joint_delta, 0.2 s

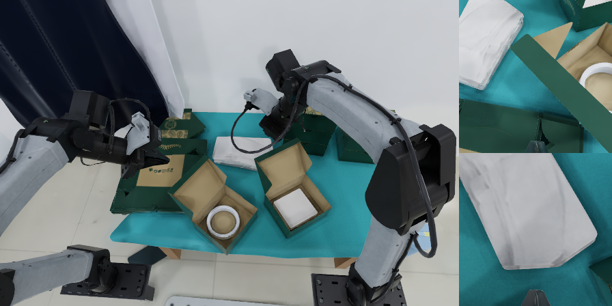R joints 27 107 96 -61 -9 -28, 364 -92 159, 19 28 -94, 84 -55 1, 0. L joints -6 69 57 -54 46 60, 240 162 203, 20 -74 -64, -97 -25 -1, 0. Camera -84 -34 738, 54 6 -84, 6 -100 -4

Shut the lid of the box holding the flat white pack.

R522506442539511525500 L565564414552638631500
